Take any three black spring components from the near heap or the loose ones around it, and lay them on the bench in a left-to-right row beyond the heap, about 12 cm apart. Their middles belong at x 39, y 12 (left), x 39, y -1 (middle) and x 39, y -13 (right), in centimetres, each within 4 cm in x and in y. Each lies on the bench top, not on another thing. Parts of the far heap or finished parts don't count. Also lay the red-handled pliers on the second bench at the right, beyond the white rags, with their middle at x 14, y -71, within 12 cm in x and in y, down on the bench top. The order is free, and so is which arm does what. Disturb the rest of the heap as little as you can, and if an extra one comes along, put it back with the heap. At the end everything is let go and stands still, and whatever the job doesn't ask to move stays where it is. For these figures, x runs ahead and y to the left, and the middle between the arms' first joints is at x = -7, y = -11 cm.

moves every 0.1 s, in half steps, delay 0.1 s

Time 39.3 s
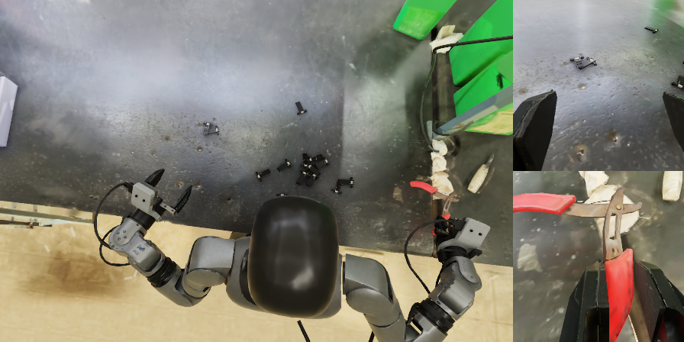C575 R624688267532559574591502460022e576662203 L452674291548527584587492452080e459680224

R582516451490536501490
R578514452488534501490
R579518448488534501490
R581520447488536501490
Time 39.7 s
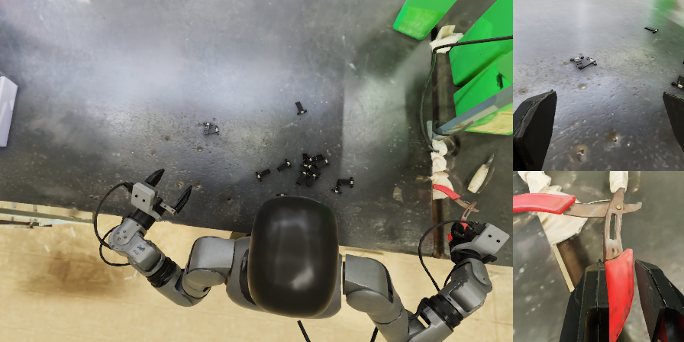C575 R635691262543561566582503443022e579663207 L452674291548527584587492452080e459680224

R578520450490534501490
R570524452490530501490
R561526457489526499490
R554524461489522499490
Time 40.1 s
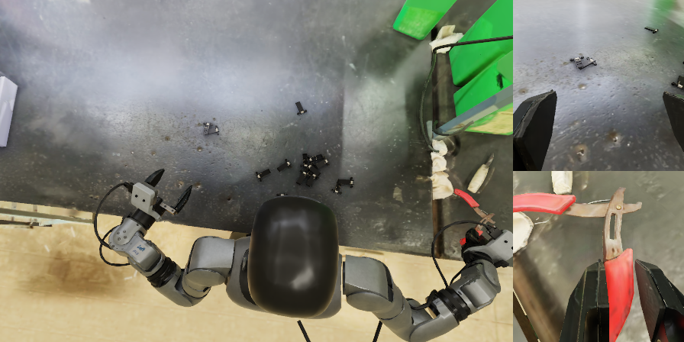C575 R647696258553563556570504429022e583664212 L452674291548527584587492452080e459680224

R544520463489518499490
R531510469491512498490
R522510473491508498490
R517510479491504496490
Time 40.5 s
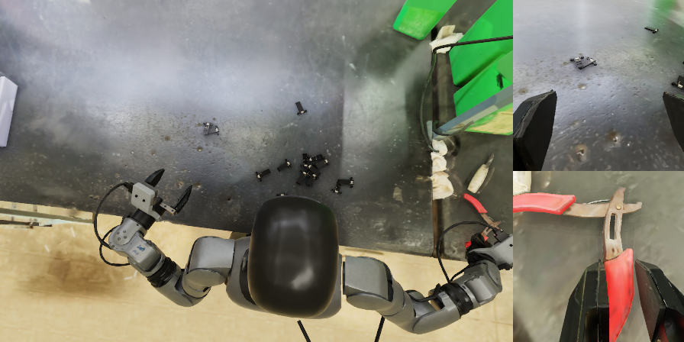C575 R652700255557565550563504423022e585664216 L452674291548527584587492452080e459680224

R516512481493504496490
R514510482493502496490
R512506482493502496490
R507510481491502498490
